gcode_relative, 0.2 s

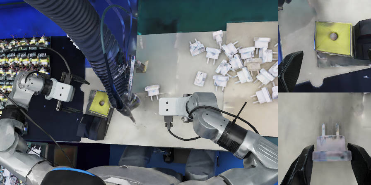R 203 -82 37, -2 40 -92, 100 3 -1, 43. L 235 227 87, -15 -58 -80, -97 23 1, 82. Camera 153 -200 860, 12 30 -95, 4 -95 -29

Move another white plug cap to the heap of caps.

T1 G91 G1 X6.7 Y-10.1 Z-0.9 A0.1 B0.0 C2.7 S39.2
T2 G91 G1 X0.4 Y-0.3 Z0.4 A-0.3 B0.0 C-0.3 S82.2
